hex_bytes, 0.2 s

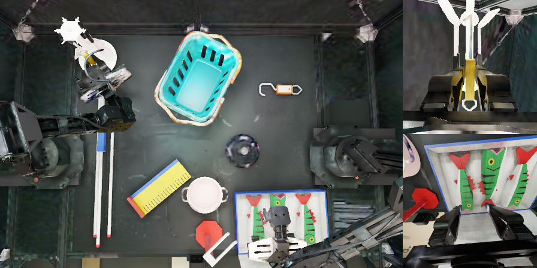R 208 793 -242, 1 100 1, 100 -1 5, 60. L -305 741 277, -52 16 84, -85 1 -53, 9. Camera 888, 1 100 9, 100 -1 0

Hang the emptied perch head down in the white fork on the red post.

8067AF8427F58067F3005800800800800800800F05
